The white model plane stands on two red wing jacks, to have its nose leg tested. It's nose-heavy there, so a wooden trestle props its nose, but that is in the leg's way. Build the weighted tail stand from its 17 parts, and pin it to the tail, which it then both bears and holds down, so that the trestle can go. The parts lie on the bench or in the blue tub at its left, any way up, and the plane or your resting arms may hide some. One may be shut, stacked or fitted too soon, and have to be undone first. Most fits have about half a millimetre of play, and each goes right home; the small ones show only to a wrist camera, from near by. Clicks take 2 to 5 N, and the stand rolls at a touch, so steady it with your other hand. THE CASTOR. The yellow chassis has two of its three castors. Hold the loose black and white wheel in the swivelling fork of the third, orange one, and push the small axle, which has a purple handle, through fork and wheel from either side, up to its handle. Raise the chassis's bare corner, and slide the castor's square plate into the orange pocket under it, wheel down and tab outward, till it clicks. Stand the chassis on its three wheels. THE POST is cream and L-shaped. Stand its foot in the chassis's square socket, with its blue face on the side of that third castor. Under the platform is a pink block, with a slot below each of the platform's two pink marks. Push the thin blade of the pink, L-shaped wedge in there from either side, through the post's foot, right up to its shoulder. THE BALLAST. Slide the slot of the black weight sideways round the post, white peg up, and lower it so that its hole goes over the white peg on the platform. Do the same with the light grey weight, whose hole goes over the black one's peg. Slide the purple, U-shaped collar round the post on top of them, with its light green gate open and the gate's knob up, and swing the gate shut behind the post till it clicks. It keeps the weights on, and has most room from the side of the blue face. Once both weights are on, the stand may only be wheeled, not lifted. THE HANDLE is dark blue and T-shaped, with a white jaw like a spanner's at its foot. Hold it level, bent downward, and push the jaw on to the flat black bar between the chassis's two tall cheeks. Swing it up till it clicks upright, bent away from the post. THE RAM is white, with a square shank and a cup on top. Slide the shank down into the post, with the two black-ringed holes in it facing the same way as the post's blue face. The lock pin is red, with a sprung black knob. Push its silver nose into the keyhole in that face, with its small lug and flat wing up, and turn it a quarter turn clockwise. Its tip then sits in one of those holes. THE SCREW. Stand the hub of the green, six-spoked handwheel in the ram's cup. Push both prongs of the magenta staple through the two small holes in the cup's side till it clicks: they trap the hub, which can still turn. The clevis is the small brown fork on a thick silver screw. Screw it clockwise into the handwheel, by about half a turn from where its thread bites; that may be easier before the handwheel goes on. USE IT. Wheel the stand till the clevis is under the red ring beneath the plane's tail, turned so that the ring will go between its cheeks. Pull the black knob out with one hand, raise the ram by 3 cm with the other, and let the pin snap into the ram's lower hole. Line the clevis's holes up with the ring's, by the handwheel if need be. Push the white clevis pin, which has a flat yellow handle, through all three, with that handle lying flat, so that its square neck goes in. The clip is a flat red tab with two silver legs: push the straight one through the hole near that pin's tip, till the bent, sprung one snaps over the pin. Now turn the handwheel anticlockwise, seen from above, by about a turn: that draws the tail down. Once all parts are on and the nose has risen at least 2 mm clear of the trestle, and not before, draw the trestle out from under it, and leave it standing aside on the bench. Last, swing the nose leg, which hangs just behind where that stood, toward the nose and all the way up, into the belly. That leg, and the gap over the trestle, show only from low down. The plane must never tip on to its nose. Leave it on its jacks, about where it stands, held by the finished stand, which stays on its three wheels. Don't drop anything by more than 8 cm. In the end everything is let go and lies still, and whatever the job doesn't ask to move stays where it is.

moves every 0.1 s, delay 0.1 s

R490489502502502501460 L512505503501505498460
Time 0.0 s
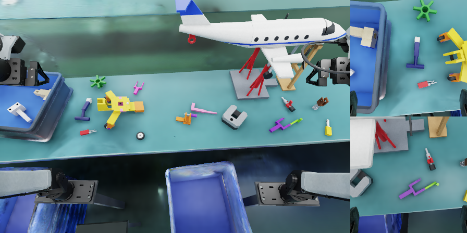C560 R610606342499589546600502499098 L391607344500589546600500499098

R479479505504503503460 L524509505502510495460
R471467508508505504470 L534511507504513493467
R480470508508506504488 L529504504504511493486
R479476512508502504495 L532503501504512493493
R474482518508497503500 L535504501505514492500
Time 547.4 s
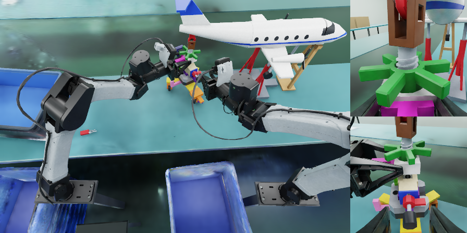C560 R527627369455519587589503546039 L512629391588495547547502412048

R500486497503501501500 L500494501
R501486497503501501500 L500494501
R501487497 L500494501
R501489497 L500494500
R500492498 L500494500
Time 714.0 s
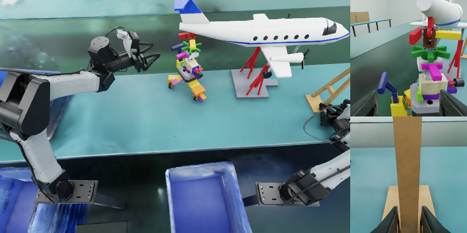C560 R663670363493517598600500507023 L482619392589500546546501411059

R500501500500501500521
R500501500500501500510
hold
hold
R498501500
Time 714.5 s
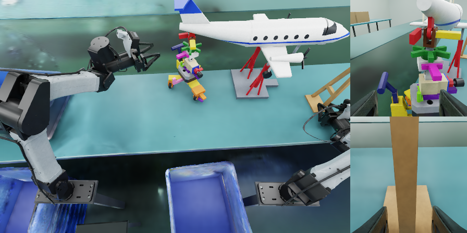C560 R664670363494517598600499506043 L482619392589500546546501411059

R498501500
R498502499
R498499484
R498497470499499501500
R499493461
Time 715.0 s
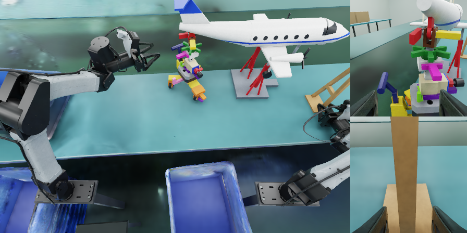C560 R664671361495519598600501505043 L482619392589500546546501411059

R500484463502497497500
R490476470502498494500
R480475474500500494500
R467476484498503496506
R462479492496506499506
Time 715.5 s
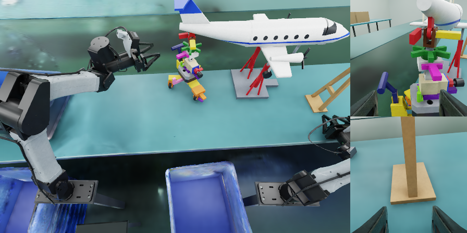C560 R661669347499522598600504500045 L482619392589500546546501411059

R469486497495508501500
R476487513499508504500
R482488525503508508500
R482488533505508512500
R487495525503508514500
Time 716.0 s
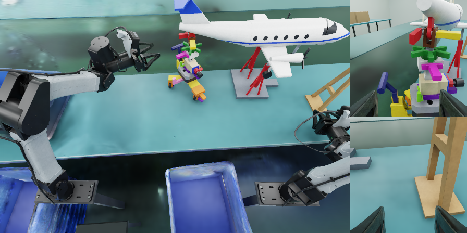C560 R649661351504521598600502495049 L482619392589500546546501411059

R485499523503508517500
R482497524504507517500
R476496529505506518500
R484498521503506515500
R486495521504506515500
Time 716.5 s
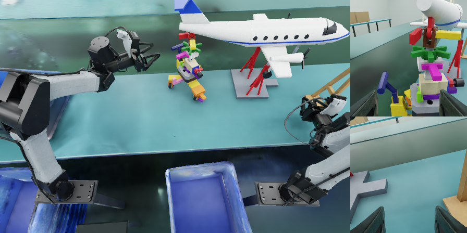C560 R639658363504515599598518493049 L482619392589500546546501411059

R486488526506505514500
R481484532507504514500
R489485526506504510500
R492481526506505509500
R491478530506504509500
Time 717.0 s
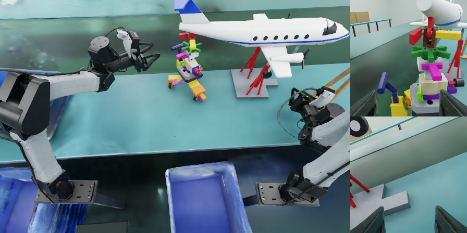C560 R630656372505511599594533492049 L482619392589500546546501411059

R486474535506503509500
R490476527506503507500
R483466530508503508500
R473456537510501509500
R477457531510501507500
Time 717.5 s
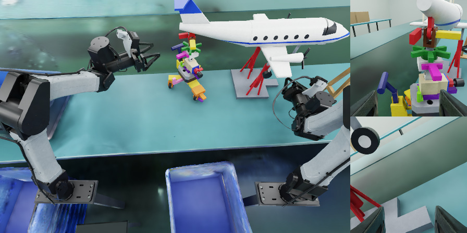C560 R623651384505508600590543492049 L482619392589500546546501411059

R490462518510502504500
R502475506506503502500
R502480504505502501500
R500480504505501500500
R499479504505501500500
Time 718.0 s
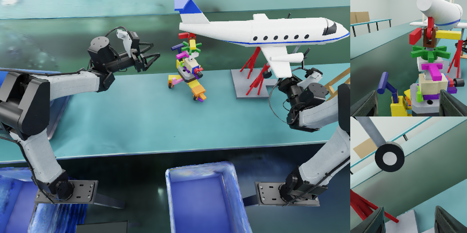C560 R619647389505504600587548493049 L482619392589500546546501411059

R499479504505500500500
R499482504504500500500
R499489502
R499496501
hold
